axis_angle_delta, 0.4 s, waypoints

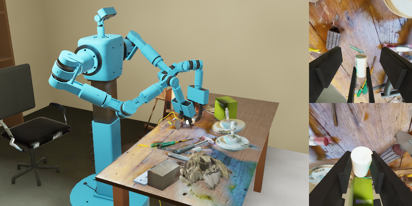R 534 63 98, 22 36 -91, -87 49 -1, 24. L 569 123 142, -1 -1 -100, 85 -52 0, 54. Camera 947 -1678 864, -32 88 -34, 94 34 0

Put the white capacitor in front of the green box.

right position: 0.5 0.8 0.1; rotation: 0.53 -0.07 -0.85 2.9; gripper: 1.3
left position: 0.1 0.2 0.1; rotation: 0.78 -0.60 -0.18 0.3
